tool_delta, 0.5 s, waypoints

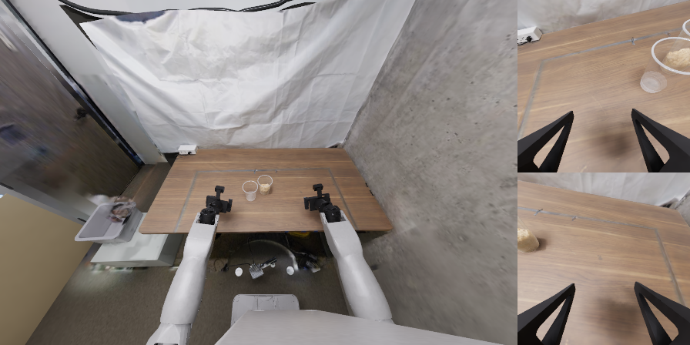R 314 720 440, -4 61 79, 99 -11 13, 90. L -205 728 431, 5 62 79, 98 11 -15, 89. Base. Camera 846, 0 75 66, 100 -1 0

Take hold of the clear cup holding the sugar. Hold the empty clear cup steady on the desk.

R552378515543518483499 L534534497444519525500
